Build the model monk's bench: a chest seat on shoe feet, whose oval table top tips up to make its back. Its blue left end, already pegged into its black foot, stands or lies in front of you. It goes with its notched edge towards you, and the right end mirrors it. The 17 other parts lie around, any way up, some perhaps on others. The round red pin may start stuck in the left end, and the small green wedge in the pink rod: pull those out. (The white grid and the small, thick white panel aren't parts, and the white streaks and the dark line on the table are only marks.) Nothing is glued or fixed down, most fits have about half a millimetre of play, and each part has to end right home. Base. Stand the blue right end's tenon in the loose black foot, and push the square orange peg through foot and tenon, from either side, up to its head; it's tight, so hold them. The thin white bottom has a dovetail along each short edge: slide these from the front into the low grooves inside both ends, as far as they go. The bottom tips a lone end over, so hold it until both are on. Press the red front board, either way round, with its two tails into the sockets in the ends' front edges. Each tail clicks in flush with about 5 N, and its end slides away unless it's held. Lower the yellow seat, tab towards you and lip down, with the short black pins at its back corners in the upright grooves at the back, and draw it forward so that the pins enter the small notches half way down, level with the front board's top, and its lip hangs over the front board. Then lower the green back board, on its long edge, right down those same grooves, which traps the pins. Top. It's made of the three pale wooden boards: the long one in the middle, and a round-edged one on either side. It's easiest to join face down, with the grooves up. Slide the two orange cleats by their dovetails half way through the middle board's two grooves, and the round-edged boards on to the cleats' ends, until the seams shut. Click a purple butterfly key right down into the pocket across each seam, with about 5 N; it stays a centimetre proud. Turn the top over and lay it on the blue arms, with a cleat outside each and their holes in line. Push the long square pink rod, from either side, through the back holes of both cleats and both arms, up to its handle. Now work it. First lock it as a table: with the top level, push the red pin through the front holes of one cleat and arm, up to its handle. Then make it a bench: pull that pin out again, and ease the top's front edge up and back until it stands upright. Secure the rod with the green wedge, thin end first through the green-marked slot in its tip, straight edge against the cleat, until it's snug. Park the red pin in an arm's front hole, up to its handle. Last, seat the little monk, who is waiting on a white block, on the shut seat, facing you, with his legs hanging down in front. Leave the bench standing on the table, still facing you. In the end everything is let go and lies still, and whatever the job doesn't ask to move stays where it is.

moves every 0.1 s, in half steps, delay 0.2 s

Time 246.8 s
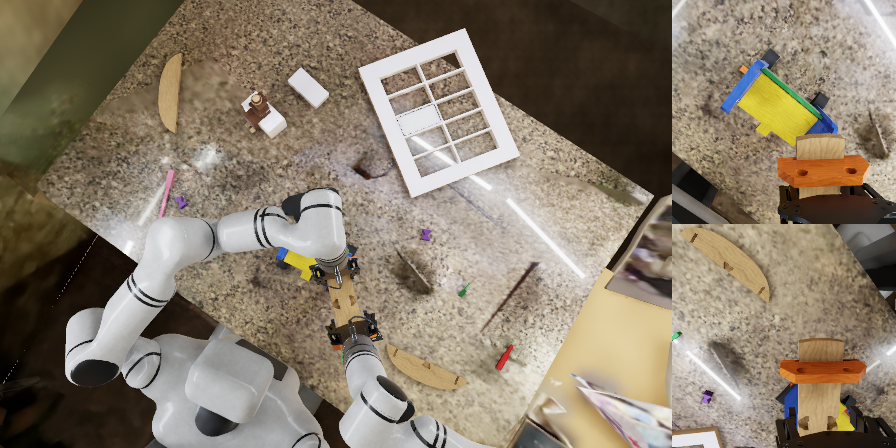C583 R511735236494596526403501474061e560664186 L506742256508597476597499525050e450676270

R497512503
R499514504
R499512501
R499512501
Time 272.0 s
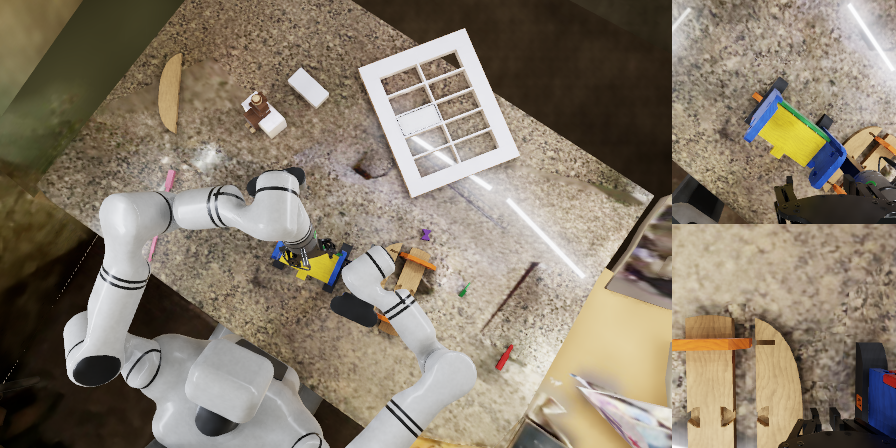C583 R519789260500600500408500539016e550701217 L494738266511598481596494526061e435672279

R507510498
R507510498
R508506497
R511502497
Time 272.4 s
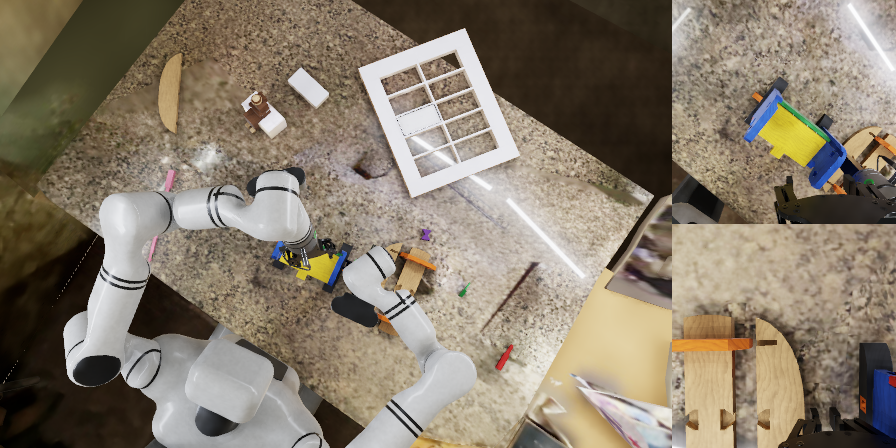C583 R520791259500600500408500539016e551702217 L494738266511598481596494526061e435672279

R511500497
R511500497
R514500496
R518500495
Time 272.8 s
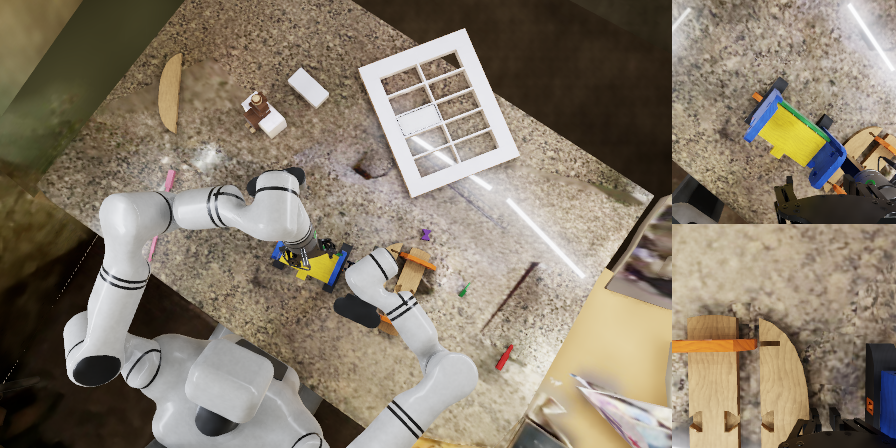C583 R521791259500600500408500539016e551702216 L494738266511598481596494526061e435672279

R514500496
R512500495
R515500495
R514500496
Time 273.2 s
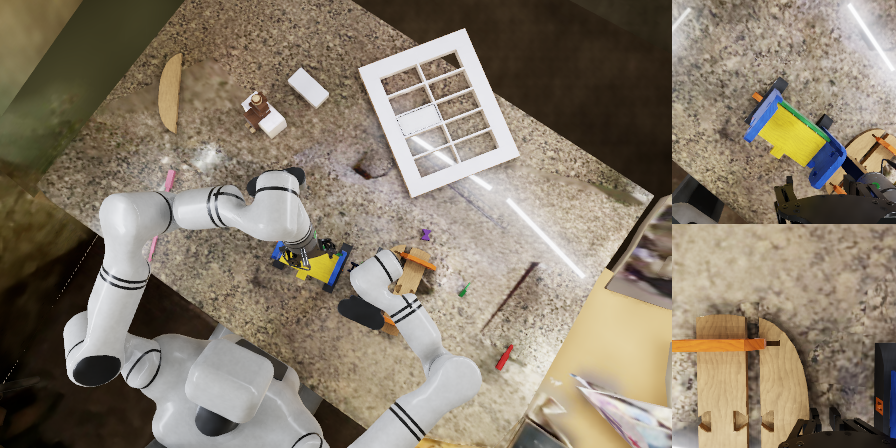C583 R523791258500600500408500539016e553702215 L494738266511598481596494526061e435672279

R514498496
R514498494
R512500495
R514500496
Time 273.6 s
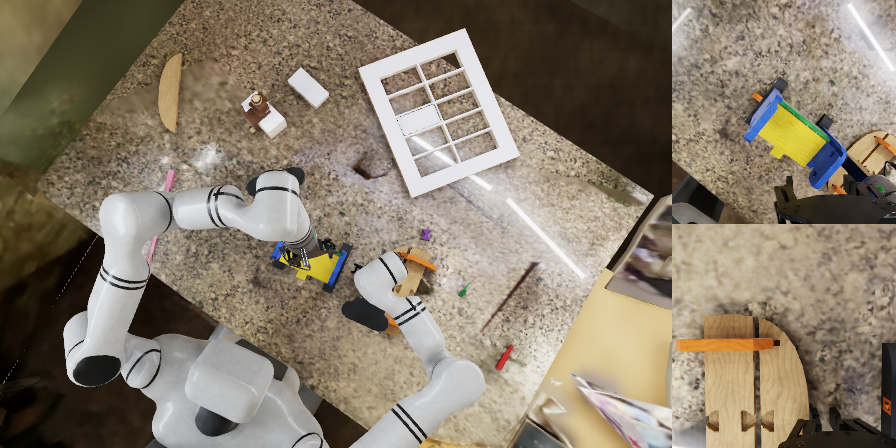C583 R525791257500600500408500539016e554702213 L494738266511598481596494526061e435672279

R515500495
R514500496
R508500497
R506500500
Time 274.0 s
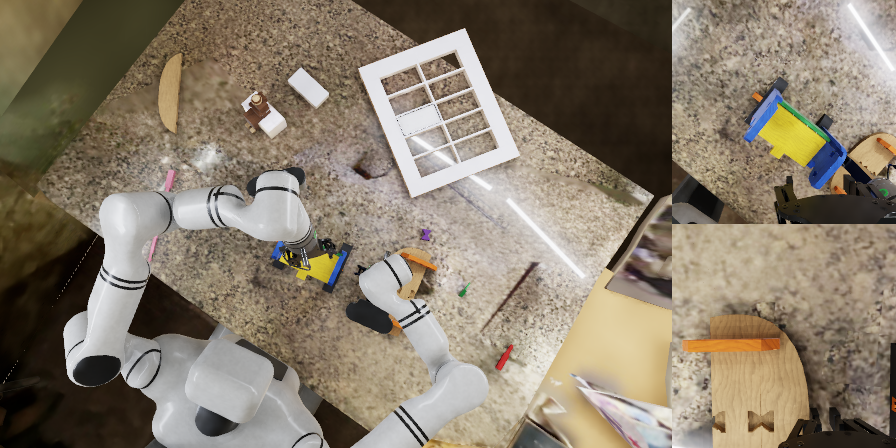C583 R527791256500600500408500539016e555702212 L494738266511598481596494526061e435672279

R506500500
R506500500
R506500500
R504500501
R503500500
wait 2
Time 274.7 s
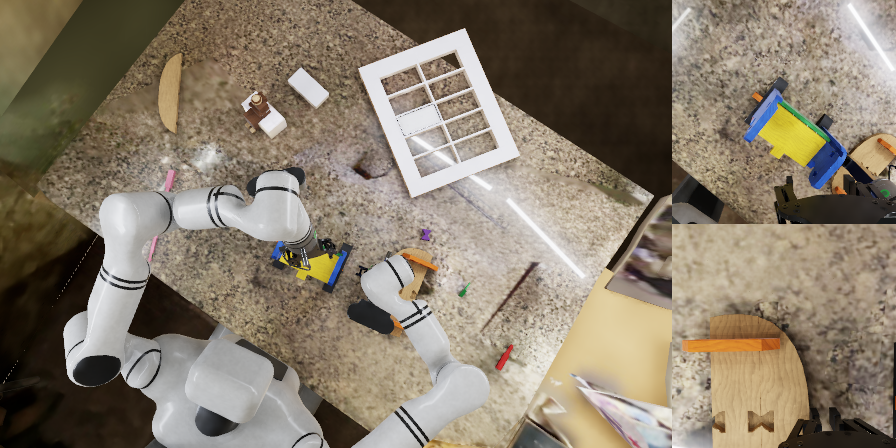C583 R528791256500600500408500539016e555702212 L494738266511598481596494526061e434672280

R499484501 L482508524503502500500
R495470503 L462514546507502501500
R493462505 L451518561510500501500
R495474503 L467512540507502501500
R497480503 L467514540506502503500
R497482500 L459516546509502502500
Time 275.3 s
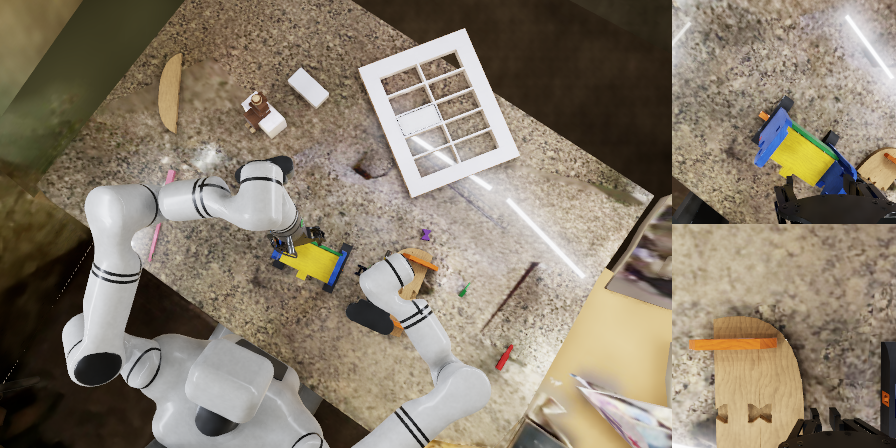C583 R527786256500600500408500539016e555699212 L487741273511598485597493523061e428673282

R497480500 L450520559510500504500
R497486500 L467512540507502501500
R499492501 L465514539507500501500
L459516546509504502500
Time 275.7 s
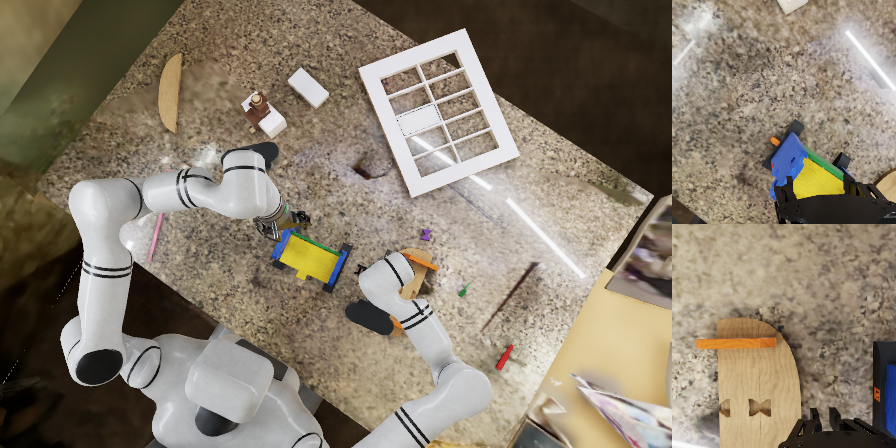C583 R526783256500600500408500539016e555697213 L480744282509599490598493521061e422673285

L449520557510502504500
R500496500 L467512537506500503500e474516509
R500496500 L464514537506500503500e472518507
L457520545507504501500
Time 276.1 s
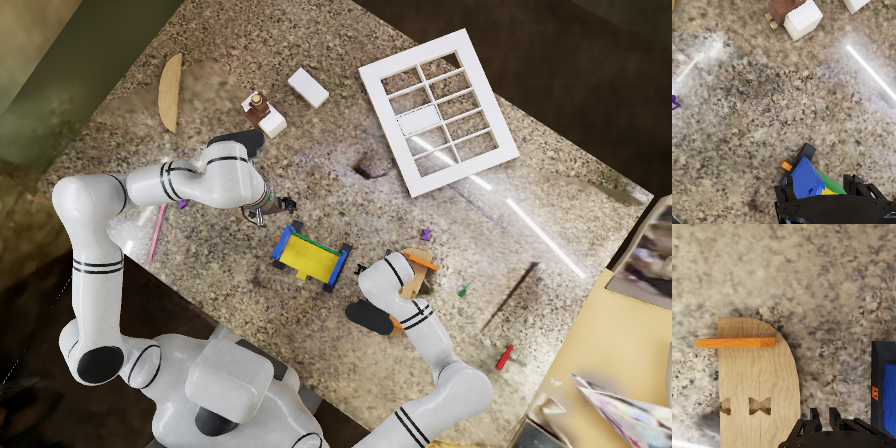C583 R526782257500600500408500539016e555697213 L472746291507600496598493518061e415675286

R499498501 L449522554509502502500
L465514536507500501500
R500498500 L465514536507500501500
R499498499 L457518545509504502500
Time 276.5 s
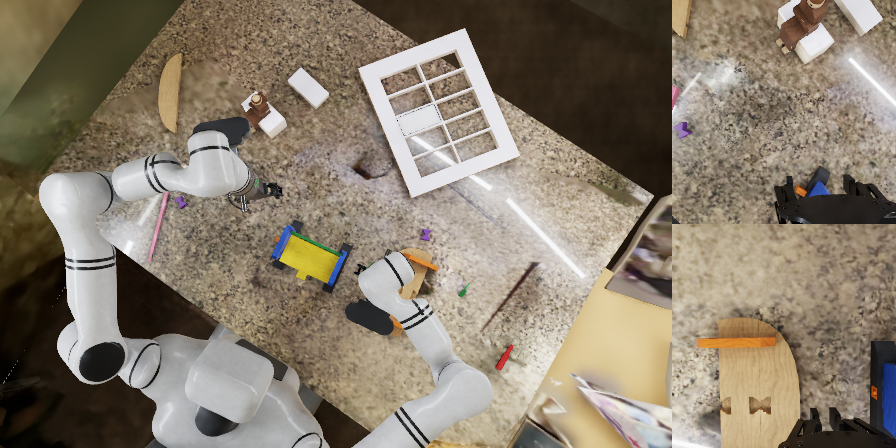C583 R526782257500600500408500539016e555697213 L464750300506600501599493515061e409677288

R500496500 L446522554510502504500
L464516535506500503500
L462516536507500501500
L457520545510502501500
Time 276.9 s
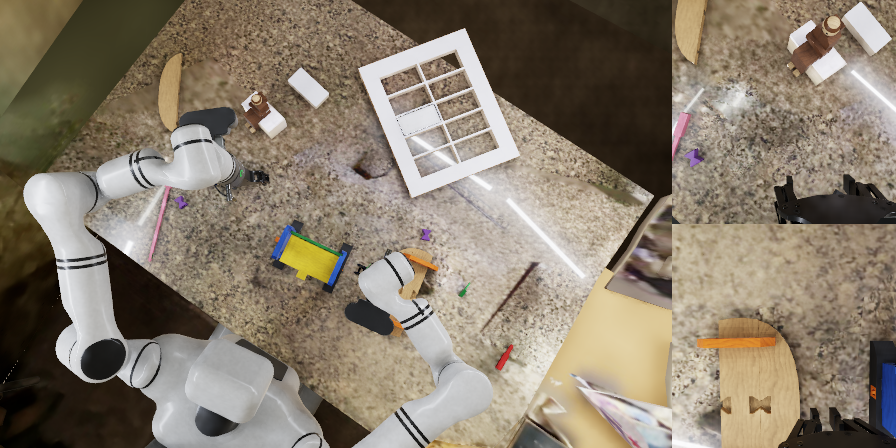C583 R526781257500600500408500539016e555696213 L456753308505600507599494513061e402679288

R500498500 L445524553510502504500
L464516535506502503500
L462516533506500503500
R499498499 L457520542510502501500
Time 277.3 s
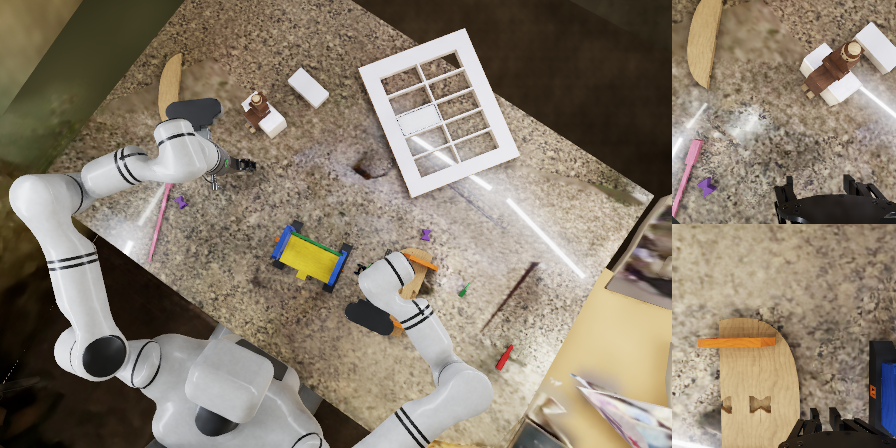C583 R526781257500600500408500539016e555696213 L448757316504599513599494510061e395680287

L445524550511502502500e460520494
L461518532506500503500e474518496
L461518532504500501500
R500502500 L457520542507504501500
